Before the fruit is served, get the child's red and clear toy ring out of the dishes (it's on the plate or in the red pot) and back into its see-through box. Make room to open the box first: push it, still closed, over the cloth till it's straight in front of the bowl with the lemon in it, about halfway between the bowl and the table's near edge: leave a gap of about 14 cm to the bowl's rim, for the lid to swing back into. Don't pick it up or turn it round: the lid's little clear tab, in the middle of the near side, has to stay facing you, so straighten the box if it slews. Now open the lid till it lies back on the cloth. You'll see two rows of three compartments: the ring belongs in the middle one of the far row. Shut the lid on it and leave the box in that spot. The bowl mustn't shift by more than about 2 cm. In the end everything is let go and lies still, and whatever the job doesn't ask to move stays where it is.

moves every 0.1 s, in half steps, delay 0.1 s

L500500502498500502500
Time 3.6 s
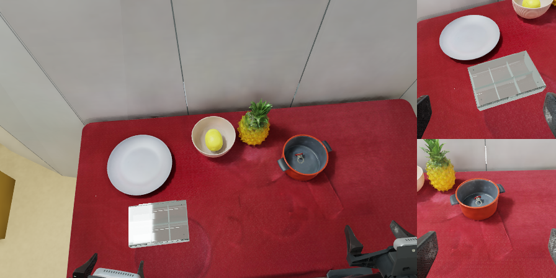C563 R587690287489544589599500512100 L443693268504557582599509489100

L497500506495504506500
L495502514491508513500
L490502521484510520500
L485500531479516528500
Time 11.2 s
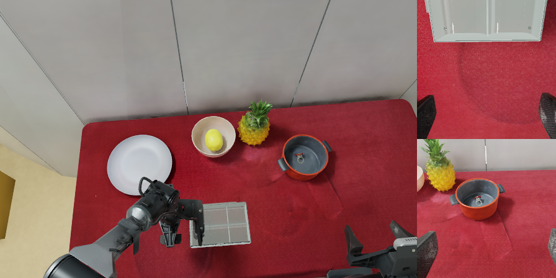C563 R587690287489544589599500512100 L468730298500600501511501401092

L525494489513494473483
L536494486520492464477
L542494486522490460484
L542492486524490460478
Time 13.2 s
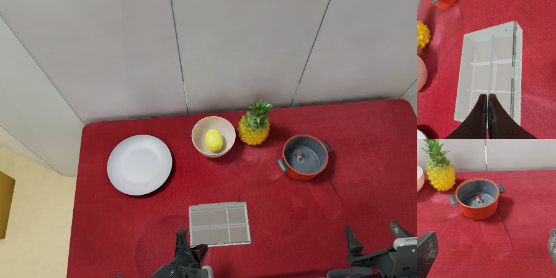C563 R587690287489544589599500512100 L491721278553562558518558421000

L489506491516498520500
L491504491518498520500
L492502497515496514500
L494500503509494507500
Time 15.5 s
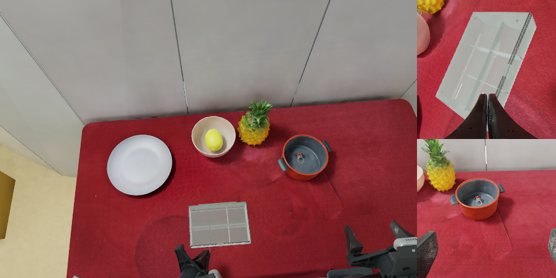C563 R587690287489544589599500512100 L493730276536558573552552432000

L510524497489464469500
L510524499487462468500
L510522497487464467500
L508524499487462468500
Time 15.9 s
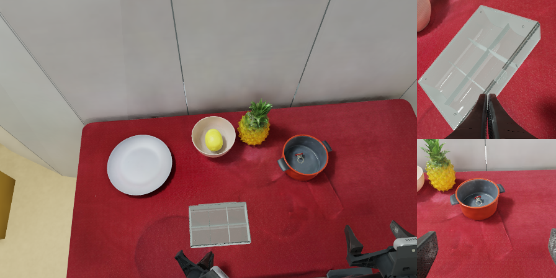C563 R587690287489544589599500512100 L495734275531557576572538442000

L508524499489462469500
L512534501489462469500
L516546504489464467500
L517556508491464467500
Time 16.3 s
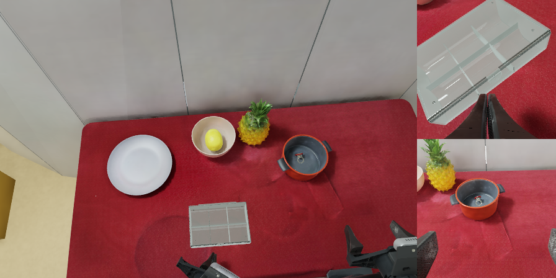C563 R587690287489544589599500512100 L497740275524558578588521458000

L521560512492464465500
L518554522495474473500
L511548529496484481500
L505530531499494490500
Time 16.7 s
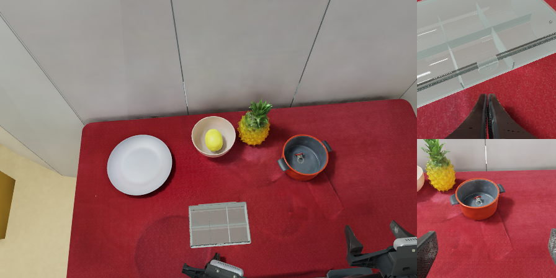C563 R587690287489544589599500512100 L500750277518558579597504475000

L503514528501498494500
L502498522
L502490520
L501478514
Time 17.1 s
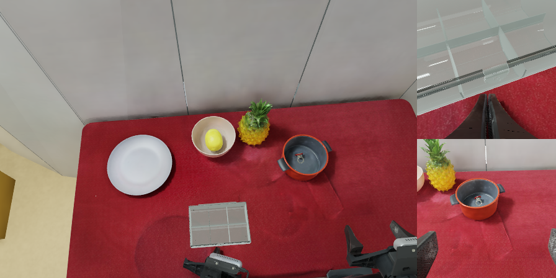C563 R587690287489544589599500512100 L500753282518558580597501477000

L501466508
L500460504
L496462502
L491460505
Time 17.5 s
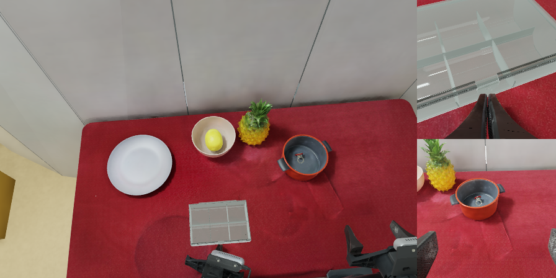C563 R587690287489544589599500512100 L502748283520557580597500476000

L489458505
L489454513
L486452521
L483448530498502504500
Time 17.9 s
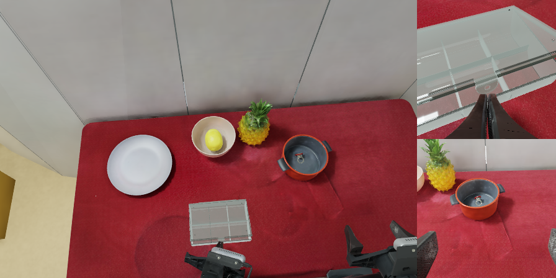C563 R587690287489544589599500512100 L502741284520557580597499477000

L482444538498504504500
L485462527498506504500
L489484513
L492498501
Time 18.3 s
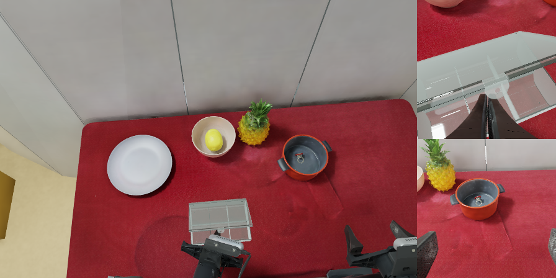C563 R587690287489544589599500512100 L500733290519557580597500477000

L494500495
L496500496
L496500496
hold
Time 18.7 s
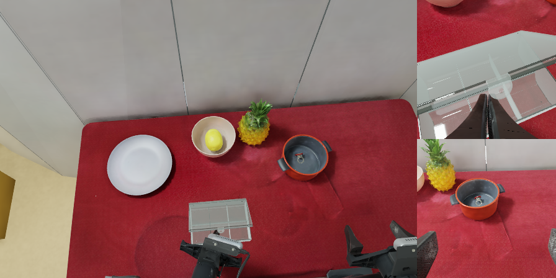C563 R587690287489544589599500512100 L500733290519558579597501476000

hold
hold
hold
hold
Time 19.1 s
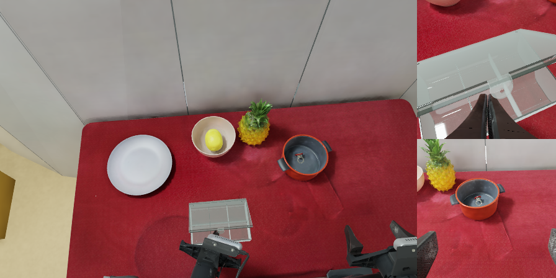C563 R587690287489544589599500512100 L499733290520558579597501475000

L477496510502504498500
L454490519502508498500
L445490522502510498514
L449490523502510498508
L460492518502510500513
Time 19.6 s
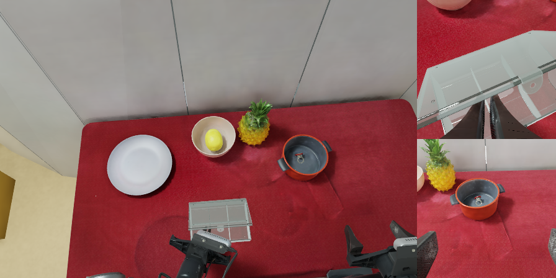C563 R587690287489544589599500512100 L492732293524557579595502470007

L468492515502510500509
L470492513502512500517
L470494515502512500513
L470494515500512502517
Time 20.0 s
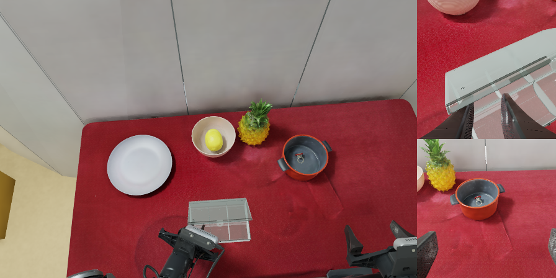C563 R587690287489544589599500512100 L486730295528557577593503464026

L470494513500512502512
L472494513500512502517
L474494513502512502513
L482494514502516504514
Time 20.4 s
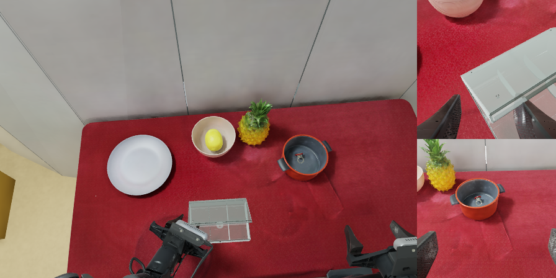C563 R587690287489544589599500512100 L480729298532557576590505458049

L486492517504518504508
L494490517505528509500
L498490516509534511500
L506490517510540515500
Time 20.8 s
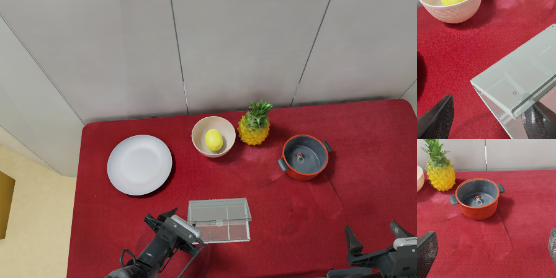C563 R587690287489544589599500512100 L477728301539557573584510447059

L514486520510544515500
L518482524513544513500
L519480526513542513500
L524476537507542507500
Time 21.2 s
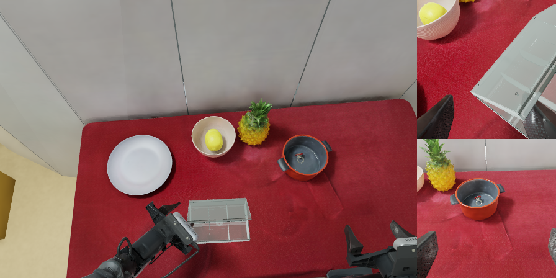C563 R587690287489544589599500512100 L478727303551557565567521429059

L527476545502538500500
L524480541496530498500
L525484535493522493500
L523488533491514489500
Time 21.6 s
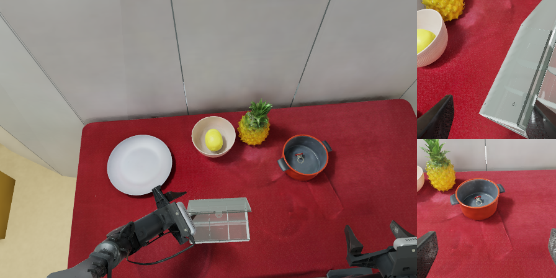C563 R587690287489544589599500512100 L480724309561558554550524417059

L519490532491510487500
L517492528491508489500
L514492522495504491500
L512496519491498489500
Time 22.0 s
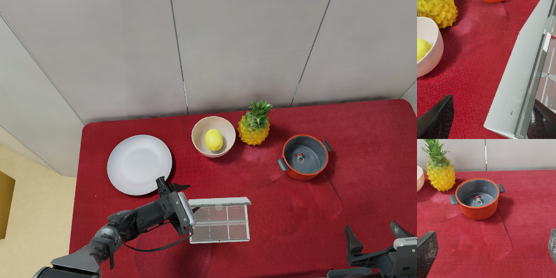C563 R587690287489544589599500512100 L482723313566558548546519413059

L510500521488492485500
L510500523484488482500
L510500523482486482500
L508496521487488487500
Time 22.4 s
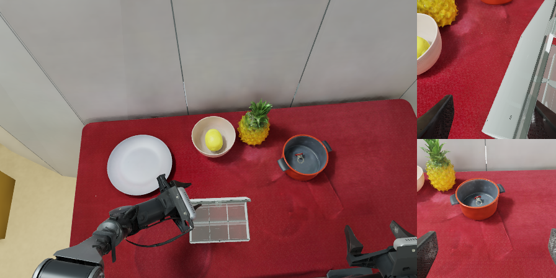C563 R587690287489544589599500512100 L483724315567558546549511414059

L508494515493492491500
L507494513497496494500
L505496511499498494500
L505496511
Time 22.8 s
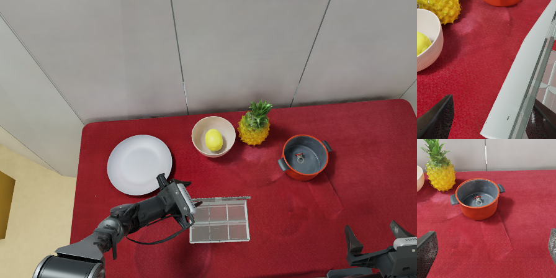C563 R587690287489544589599500512100 L483724316567558546552507415059

L507496509
L505494509
L503494506
L502496504
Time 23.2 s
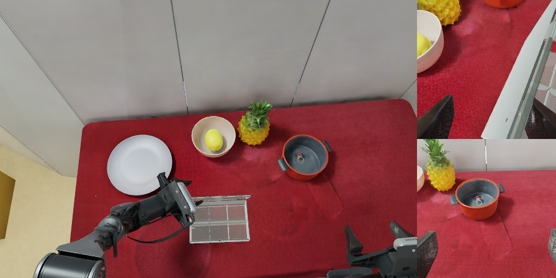C563 R587690287489544589599500512100 L484724317568557546552506415059

hold
hold
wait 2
L501506510489490493500
L504514521479482486500
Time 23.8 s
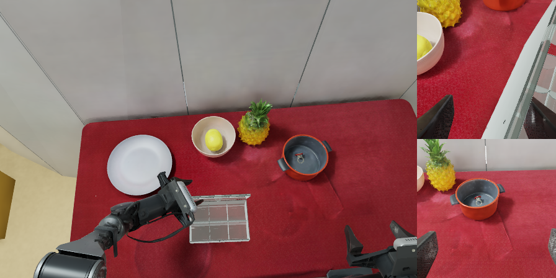C563 R587690287489544589599500512100 L484723318569556546553504415059

L505518529470478481506
L507518531468476479506
L507520529468476477505
L505522525468476477500
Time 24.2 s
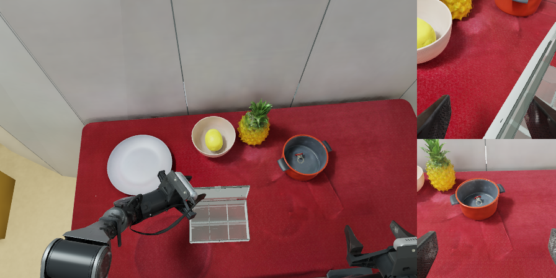C563 R587690287489544589599500512100 L485726322568557546563486424065

L504524523468474477500
L502524522470472479500
L502526518470470479500
L502528516470470479500
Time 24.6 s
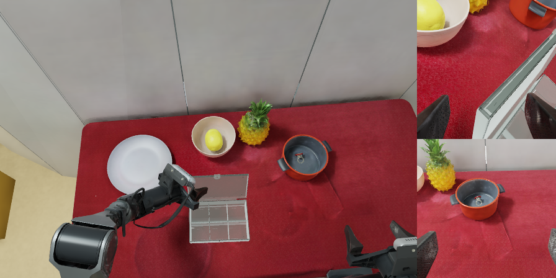C563 R587690287489544589599500512100 L485731327568556547571464439067

L505530513470472479500
L505530511472472479500
R493510527490500499493 L508526505474476481505
R484522553480500498493 L508522501478478482505
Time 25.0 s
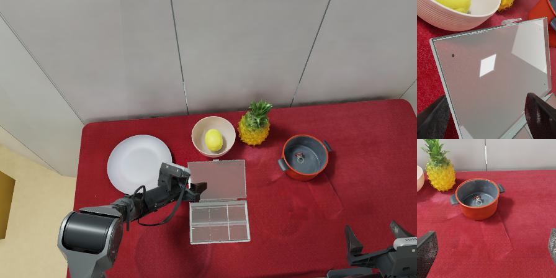C563 R587690287489545589599500512098 L484736329566557549575447461068

R481524564478500498500 L508516497481482486500
R478524572478500498492 L507518491485486488500
R482526577478494502492 L506522483485486490500
R488516555488494501500 L506518481489492493500
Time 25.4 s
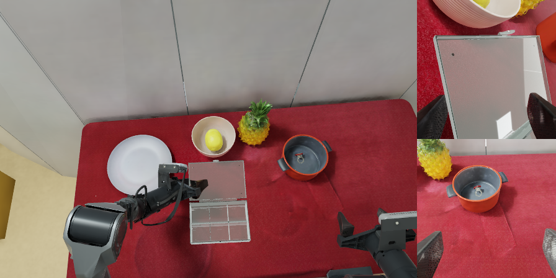C563 R584695297490558581599500512088 L485739331564557552574437477071

R493502529 L506512481492498497500
R499494512 L506506485
R499496506 L508504485
R499496506 L508502485
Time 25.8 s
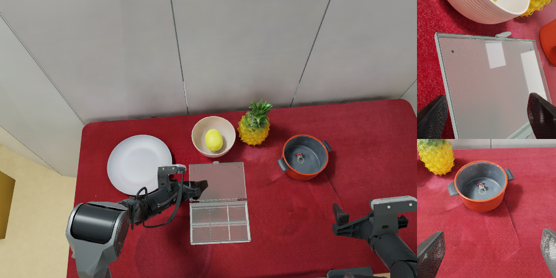C563 R583697302488561578599501514086 L484741330563557552574435482071

R500496504 L505502486
R500496504 L505502488
R500496502 L505500492
L505500494
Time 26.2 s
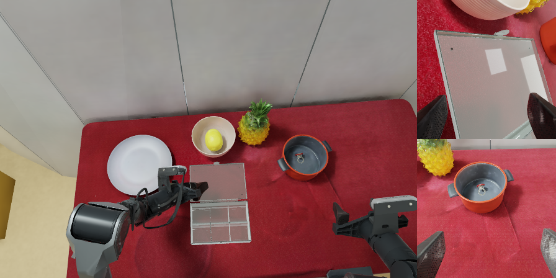C563 R583697303488561578599501514086 L485741329563558551574435482071

L502498496
hold
hold
hold
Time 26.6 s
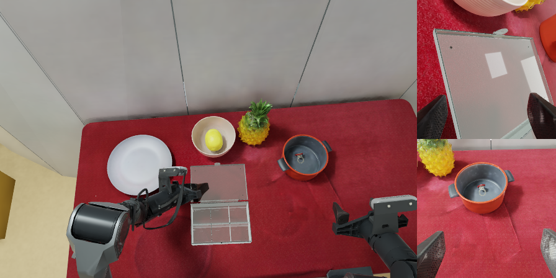C563 R583696303488561579599502514086 L485741328564558551574435482071

hold
hold
hold
R495494528486500499489 L497506492496492496500
R490486555474500499489 L496516483491484491500
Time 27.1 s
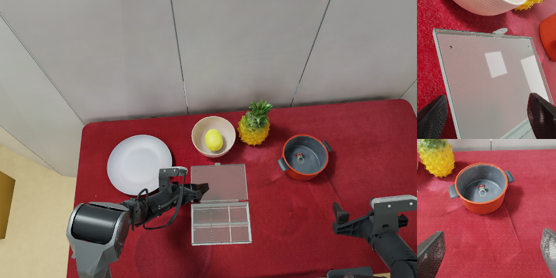C563 R583696303487561578599502515083 L485741328564558550573435482071

R489482565474502499495 L496520481489482491500
R490490571474504497488 L486516484491486493500
R488504573472502497488 L477512486492490497500
R484512575468500497494 L469510485494492499500
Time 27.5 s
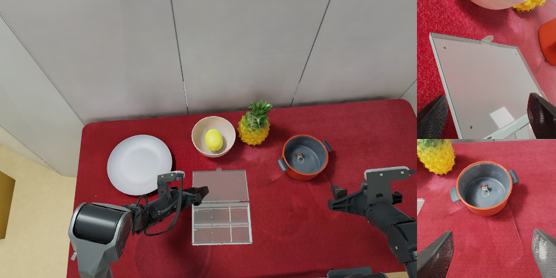C563 R580693315487572568599504514067 L485742324563557552571430490071

R489512549476500497500 L475508489494494499500
R489520547478500496489 L471498493
R487530551476500496489 L465490492
R483534563474502495494 L459488490
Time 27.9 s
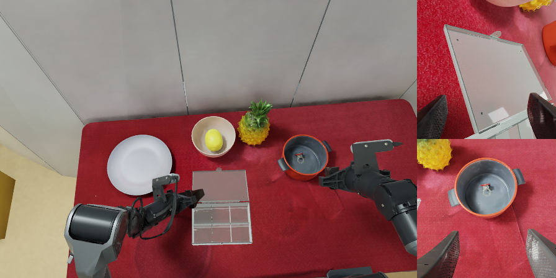C563 R578696326488582557599504514056 L481743322563558553571430493071

R487530543478502496500 L469494493
R488534541480502496500 L461478490503500506500
R485542545478500496500 L451462489507502513500
R483548550478500496500 L441454488508504515500
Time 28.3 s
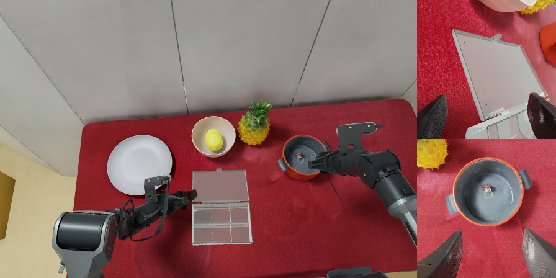C563 R575702336490588547599504512053 L476738321563557554571430491071

R488538535482500496500 L451472487505504515500
R489534525484500496500 L455480487503504514500
R492532519486500497500 L459482490501502514500
R492532517486500497500 L459484492501500512500
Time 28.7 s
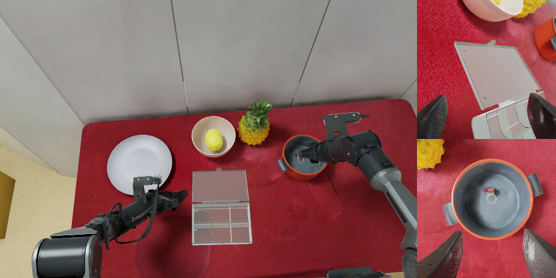C563 R572709344492592539599504512053 L469730319562557554574435483071

R495528514488500497500 L463488492501498510500
R495522510490500497500 L468490495501498510500
R498518504492500497500 L472494497501498510500
R500514502492500497500 L474496497499498508500
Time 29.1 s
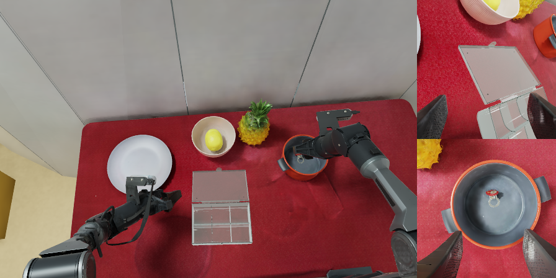C563 R570714348492594534599504512053 L466726318561558555576439480071

R500512502492500497500 L474498499499496508500
R500512502492500497500 L474496501499496508500
R500514502492500497500 L474496501499496508500
R500510498494500497500 L477500504499496506500
